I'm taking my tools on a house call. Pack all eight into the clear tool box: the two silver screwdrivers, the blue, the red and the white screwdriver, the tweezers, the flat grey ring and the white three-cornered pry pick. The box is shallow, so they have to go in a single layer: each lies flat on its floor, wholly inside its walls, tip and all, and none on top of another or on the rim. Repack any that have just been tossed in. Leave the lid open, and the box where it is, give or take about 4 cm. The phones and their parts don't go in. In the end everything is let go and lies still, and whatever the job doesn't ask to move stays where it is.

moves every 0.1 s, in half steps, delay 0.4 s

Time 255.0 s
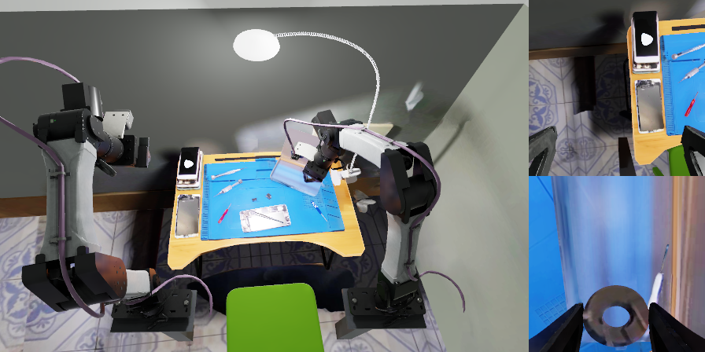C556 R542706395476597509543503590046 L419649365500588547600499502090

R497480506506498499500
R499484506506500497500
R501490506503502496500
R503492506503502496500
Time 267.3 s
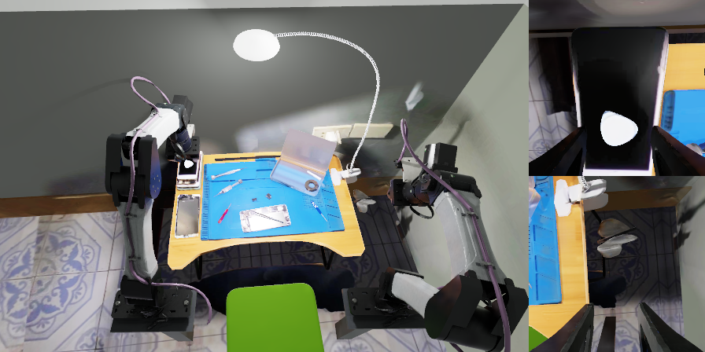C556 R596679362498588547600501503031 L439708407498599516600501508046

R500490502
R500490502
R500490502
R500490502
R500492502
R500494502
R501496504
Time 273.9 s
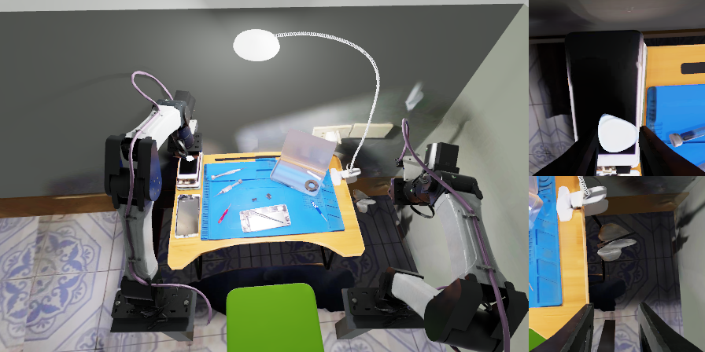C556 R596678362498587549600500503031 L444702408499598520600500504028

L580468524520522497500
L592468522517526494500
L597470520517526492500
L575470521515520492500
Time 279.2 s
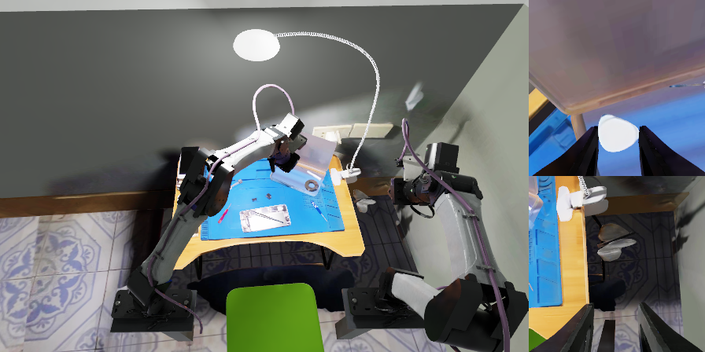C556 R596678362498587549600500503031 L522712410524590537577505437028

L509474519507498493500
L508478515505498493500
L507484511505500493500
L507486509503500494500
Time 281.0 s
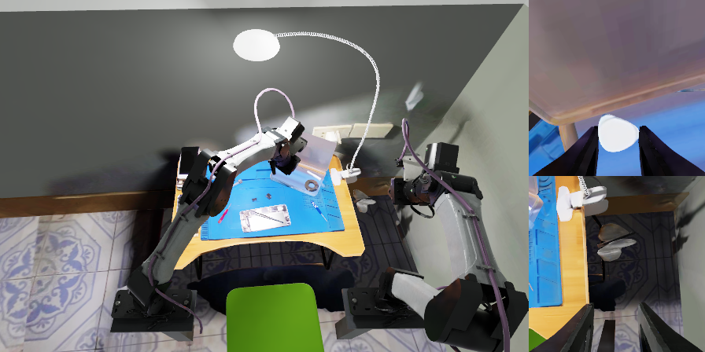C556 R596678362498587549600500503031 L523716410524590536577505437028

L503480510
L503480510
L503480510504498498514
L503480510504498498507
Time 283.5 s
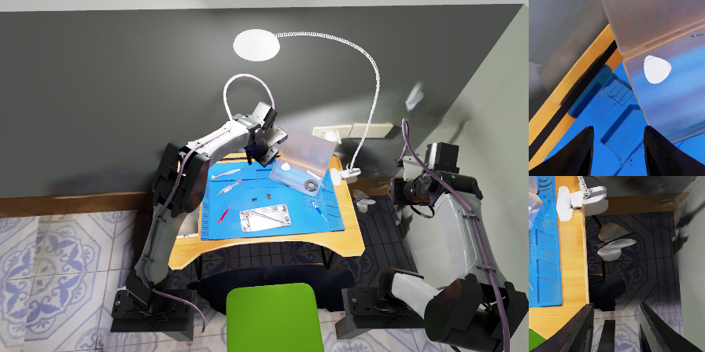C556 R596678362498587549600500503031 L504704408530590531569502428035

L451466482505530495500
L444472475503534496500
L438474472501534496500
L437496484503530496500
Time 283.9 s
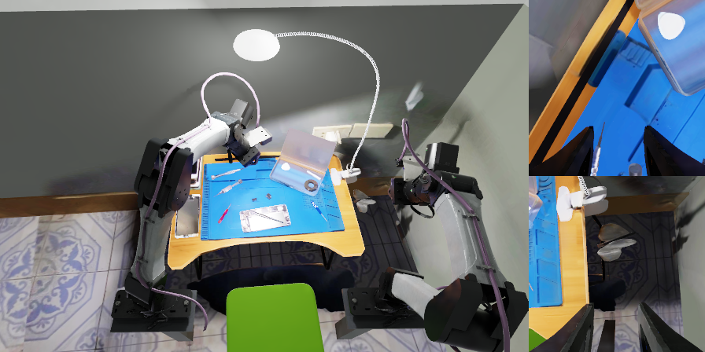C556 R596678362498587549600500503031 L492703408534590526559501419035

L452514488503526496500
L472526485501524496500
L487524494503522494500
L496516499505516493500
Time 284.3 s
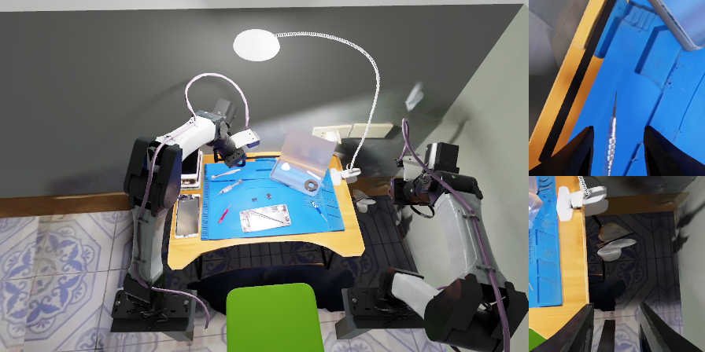C556 R596678362498587549600500503031 L483704406537591521550500413035

L500524498503512494500
L501528496501508496500
L504528499501506496500
L504524499501504496500
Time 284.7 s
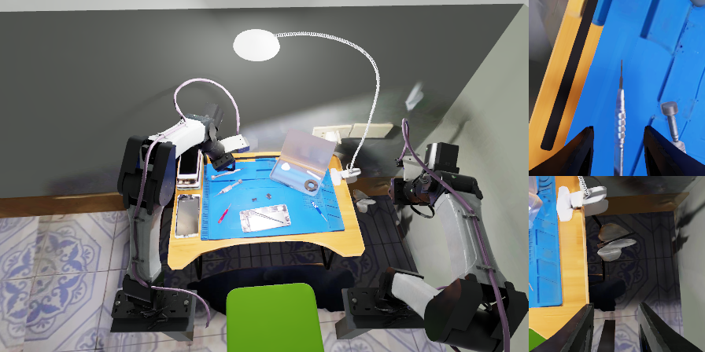C556 R596678362498587549600500503031 L475708404538591517542499409035

L504516499501504494500
L504514499499504494500
L504514499499504494500
L504514498
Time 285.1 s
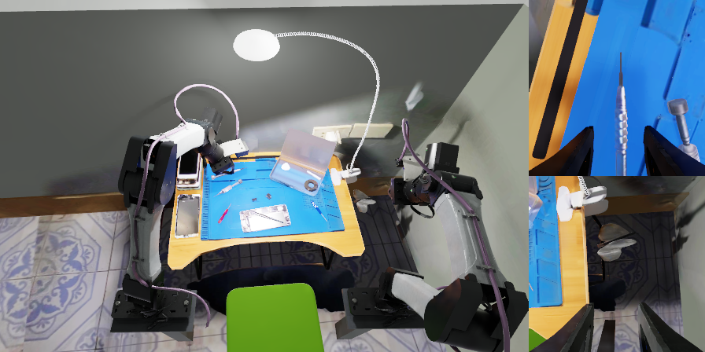C556 R596678362498587549600500503031 L474713404539591516539500408035

L504512498
L504510498
L504506498
L503506496
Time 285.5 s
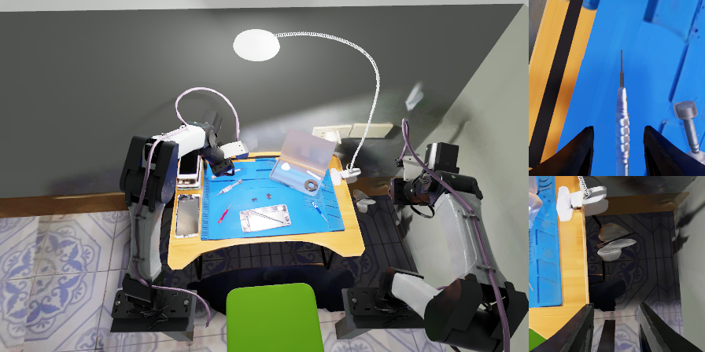C556 R596677362498587549600500503031 L475715404539590516538500408035

L503504494
L503502494
L503502494
L503500494
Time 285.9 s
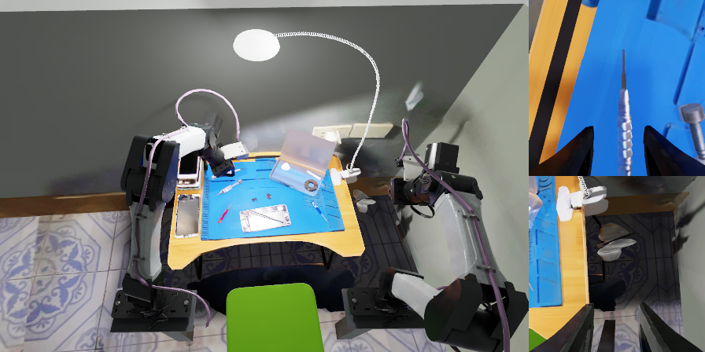C556 R596677362498587549600500503031 L475717405540590517538500408035

L503502494
L503500494
L503500494
L503500494
L503500494
L503500494
L501500496
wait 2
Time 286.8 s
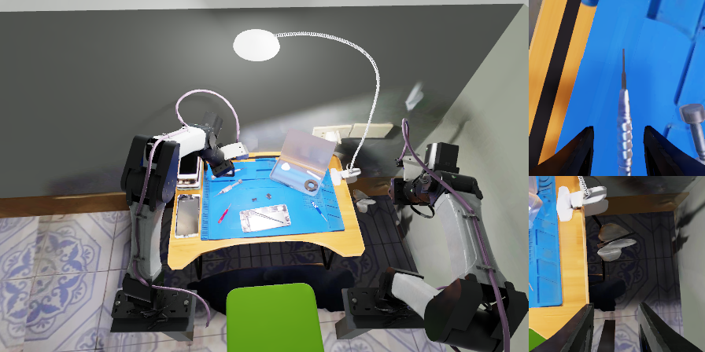C556 R596677362498587549600501503031 L475717405540590517538500407035

hold
hold
hold
L500500500500500500495
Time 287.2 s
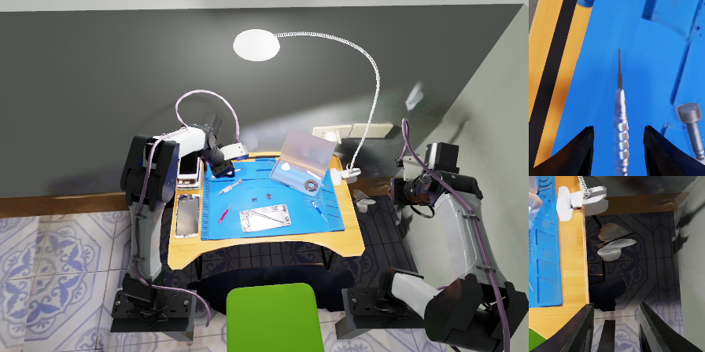C556 R596677362498587549600501503031 L475717404541590516537499407035

L500500500500500500495
L500500500500500500493
L500500500500500500493
L500500500500500500493
L500500500500500500493
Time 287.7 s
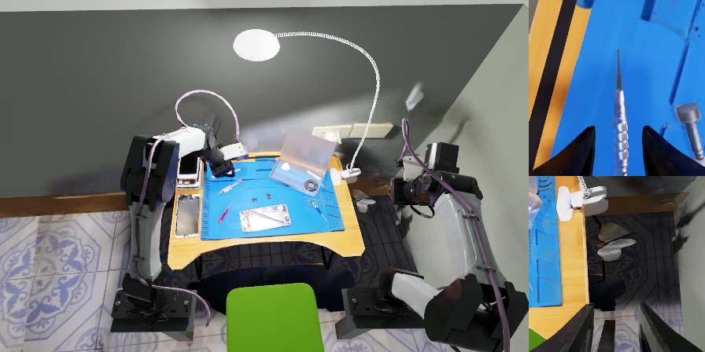C556 R596677362498587549600501503031 L475717404542590516537499407032

L500500500500500500493
L500500500500500500493
L500500500500500500493
L500500500500500500494
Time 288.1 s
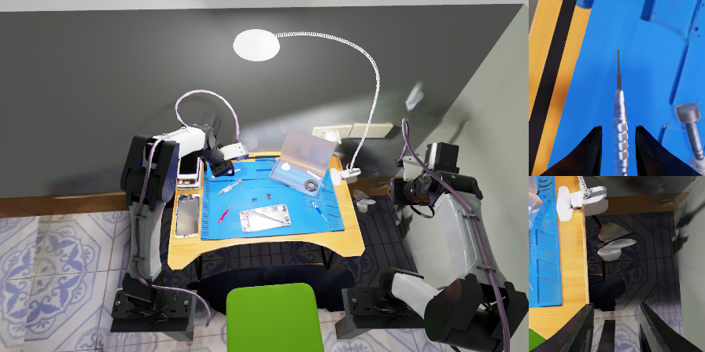C556 R596677362498587549600501503031 L475717404542590515537499407022

L500500500500500500495
L500500500500500500495
L500500500500500500495
L500500500500500500495
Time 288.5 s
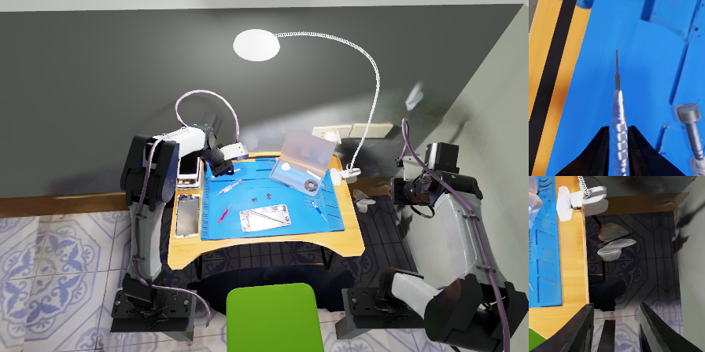C556 R596677362498587549600501503031 L475717404542589515537499407012

L501476506506500499506
L502452512512500498500
L504436514516500496500
L502420516520500495500
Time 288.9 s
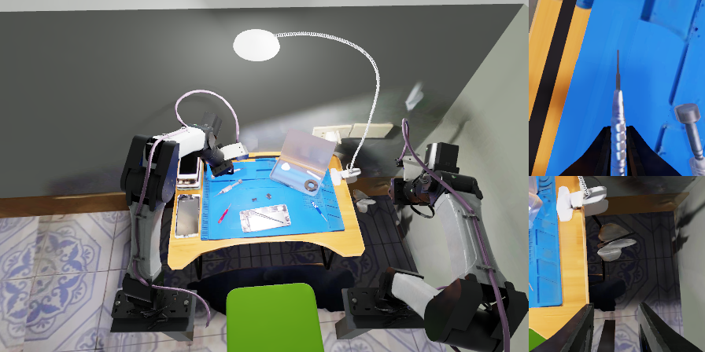C556 R596677362498587549600501503031 L475717404542589515537499407010

L514390514520502499500
L522372513521506505500
L549400506517514508500
L573432501517522510500
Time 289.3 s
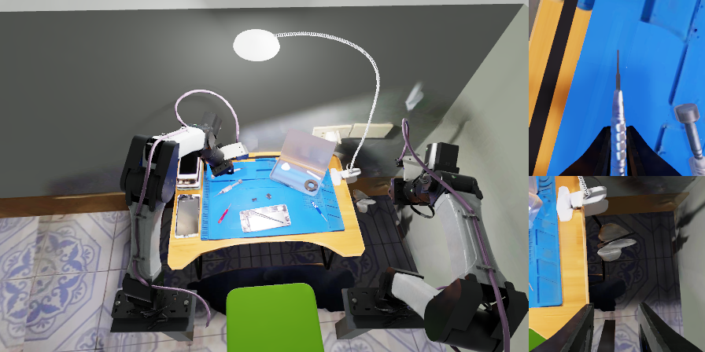C556 R596677362498587549600501503031 L475716404542589516537500407010

L589466487511526511500
L593478488513528510500
L591482498519526510500
L588488507521526507500
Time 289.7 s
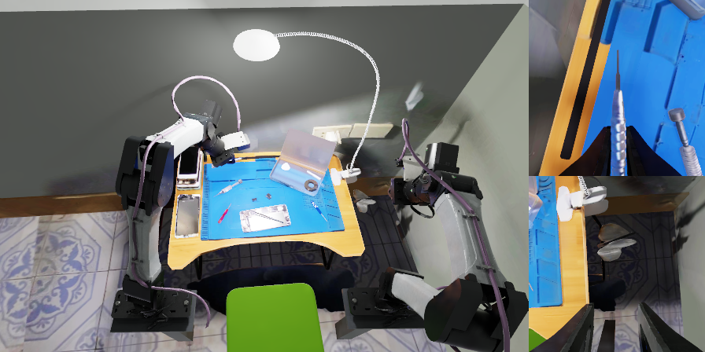C556 R596677362498587549600501503031 L478704407542588522534507406010

L564488510519518506500
L569484515521520503500
L576482512523522503500
L592480512527526503500
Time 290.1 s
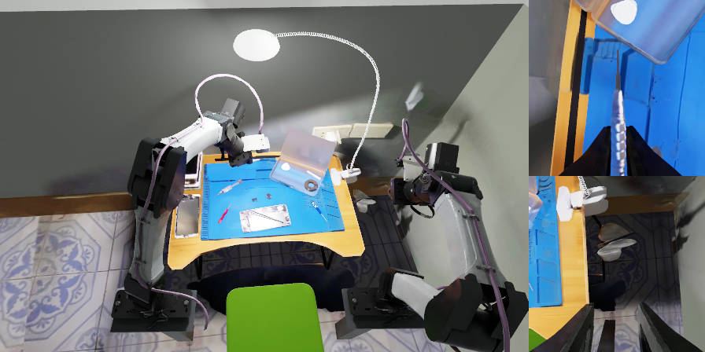C556 R596677362498587549600501503031 L493702404543588520519513403010

L602482507527528503500
L607484502527530503500
L603482505526528501500
L596484508526528501500
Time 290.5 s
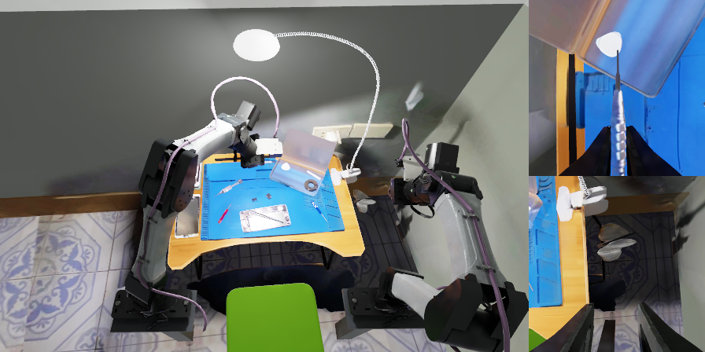C556 R596677362498587549600501503031 L503702404544587520507519402010

L588486509524524499500
L578486510522522499500
L566486508520518499500
L545496506516512500500
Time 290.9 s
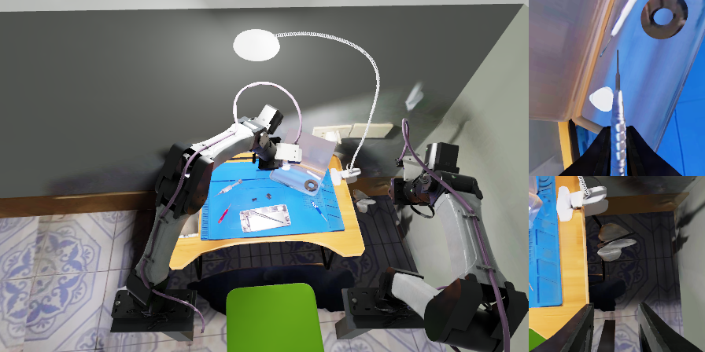C556 R596677362498587549600501503031 L519702403547586520491527404010

L529504502510506501500
L519510504508504501500
L517512504508502501500
L517512504508502501500
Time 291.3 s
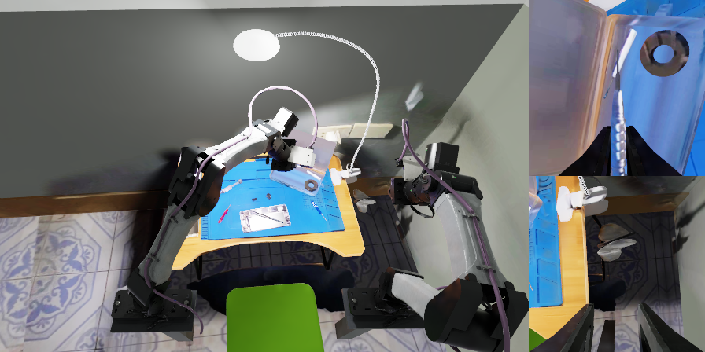C556 R596677362498587549600501503031 L529703403550584520481533408010

L516514500506502501500
L516516498506502501500
L512512498504502499500
L510506503501502496500
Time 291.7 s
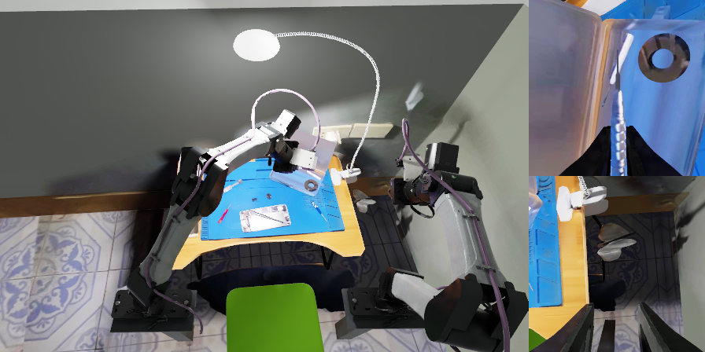C556 R596677362498587549600501503031 L531705403550584520478534409010

L511498505
L514496502
L514494500
L514496500
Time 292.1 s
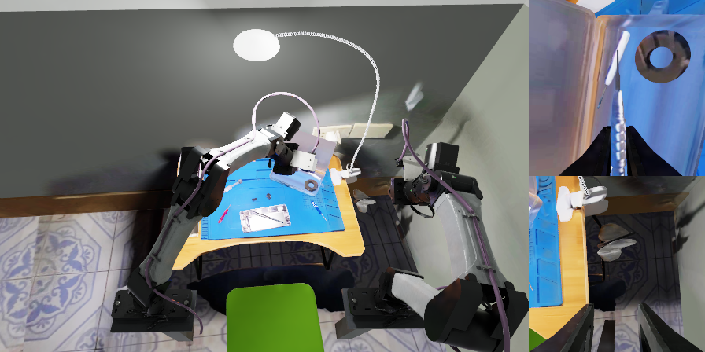C556 R596677362498587549600501503031 L531707402550585519478534409010

L512496502
L512496500
L512496500
L512496500
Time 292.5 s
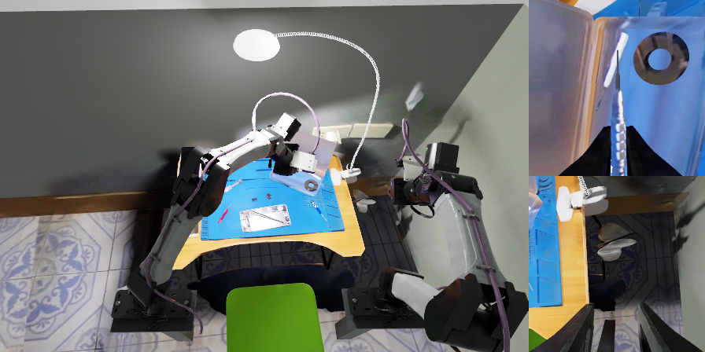C556 R596677362498587549600501503031 L531708402551584519477534409010

L512496500
L512496500
L512496500
L510496501
L508498501
L504498501
L504500499
L504500499
hold
L506508497500498502500
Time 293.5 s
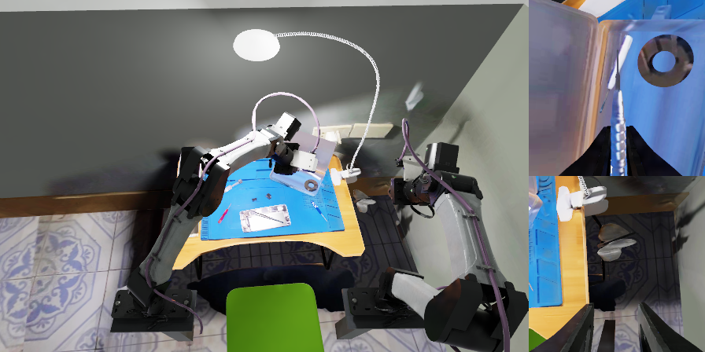C556 R596677362498587549600501503031 L532707403551584520477535409010

L510514497503496506500
L510522497503496506500
L510526497503496506500
L506526501502496504500
L501524504502494504500
L497518504502494502500
L495516507500496500500
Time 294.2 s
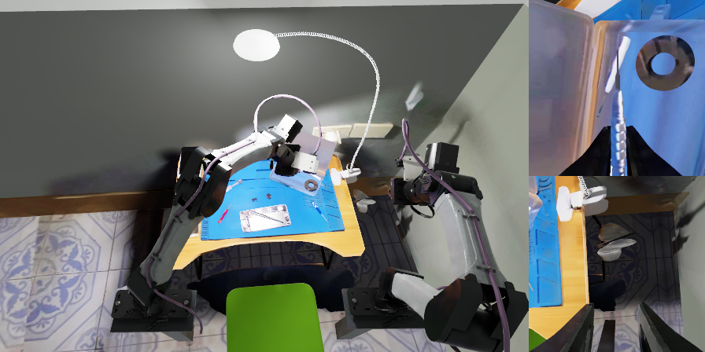C556 R596677362498587549600501503031 L533709402551584520477536409010

L493514509500498498500
L495510509
L499512504
L497514504
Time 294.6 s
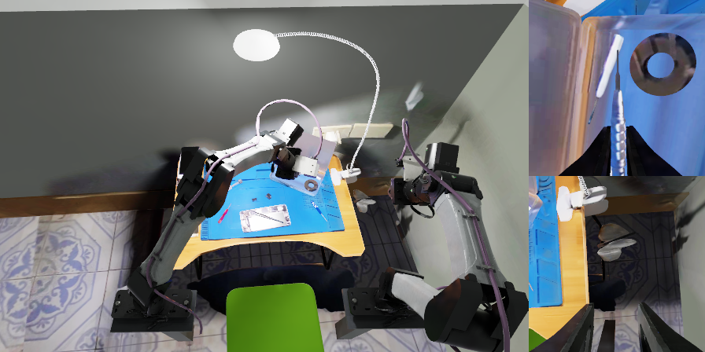C556 R596677362498587549600501503031 L533713402550584520476535410010

L495512505
L492510503
L492506503
L493502505
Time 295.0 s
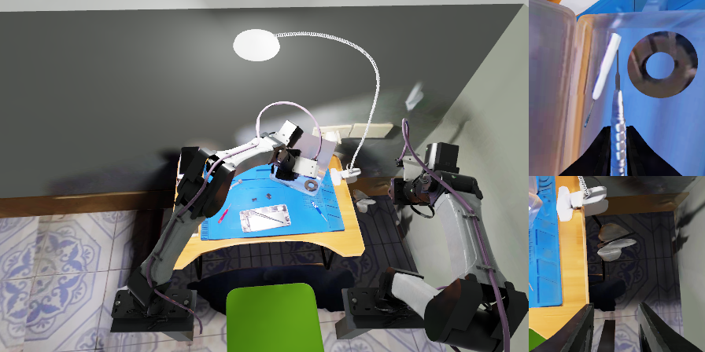C556 R596677362498587549600501503031 L534714402551584520476536410010

L495498507
L495498507
L493498507
L493498507
